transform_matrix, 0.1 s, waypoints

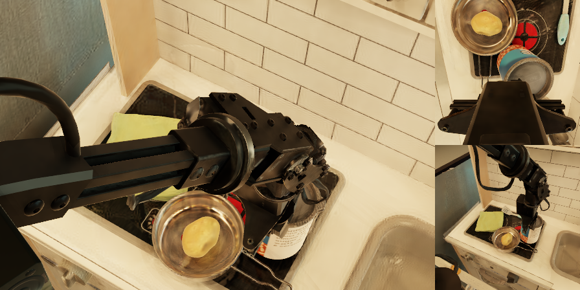R 263 -78 112, 14 3 -99, 99 4 14, 7. Camera 21 -169 651, 44 28 -85, 54 -84 0
matrix: -0.040 0.990 0.136 0.263 0.999 0.036 0.030 -0.078 0.025 0.137 -0.990 0.112; gripper: 0.007

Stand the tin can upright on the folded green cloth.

matrix: -0.042 0.985 0.166 0.268 0.999 0.041 0.015 -0.079 0.008 0.167 -0.986 0.120; gripper: 0.000
